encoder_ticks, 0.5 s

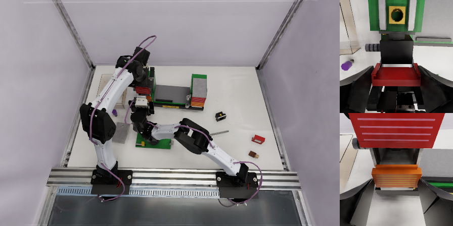R joints 65 146 100 46 68 -1, 390 167 105, 100 -4 1, -4 -100 0, 71. L joints -22 110 111 -63 -10 -16, 416 164 205, 51 -1 -86, -5 -100 -2, 72. Camera -173 12 956, 50 1 -87, 2 -100 -1
2792,3704,3190,2569,2816,2041,71,1801,3295,3314,1334,1937,1869,72

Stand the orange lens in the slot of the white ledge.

2792,3704,3191,2569,2816,2041,31,1804,3287,3303,1350,1939,1870,31
